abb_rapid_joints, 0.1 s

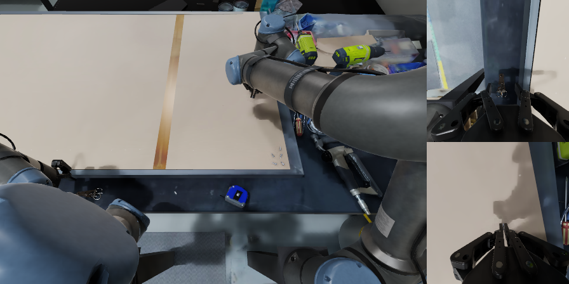R joints -69 -122 -87 -60 90 39, 670 -193 33, 0 0 -100, -32 -95 0, 6. L joints -31 -72 -146 -52 90 -32, 256 474 30, 0 0 -100, 100 0 0, 60. Camera 88 -11 692, 46 -1 -89, 0 -100 1
T_ROB_R: MoveAbsJ [-69.1,-122.1,-87.3,-60.3,90.3,38.8], vmax, fine, tool0;
T_ROB_R: g_MoveTo 6.4;
T_ROB_L: MoveAbsJ [-30.9,-71.6,-146.2,-51.9,90.3,-31.7], vmax, fine, tool0;
T_ROB_L: g_MoveTo 59.9;

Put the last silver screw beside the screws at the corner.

T_ROB_R: MoveAbsJ [-67.7,-115.1,-97.3,-57.6,90.3,29.7], vmax, fine, tool0;
T_ROB_R: g_MoveTo 0.1;
T_ROB_L: g_MoveTo 60.0;
